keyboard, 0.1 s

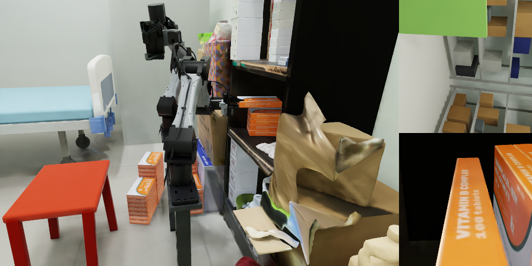R 191 249 1089, 100 -1 -3, 1 100 3, 20. L -165 8 855, -9 25 -96, -3 -97 -25, 78. Camera 913, 0 33 94, 100 0 0

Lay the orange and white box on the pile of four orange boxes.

R> x20 L> x1
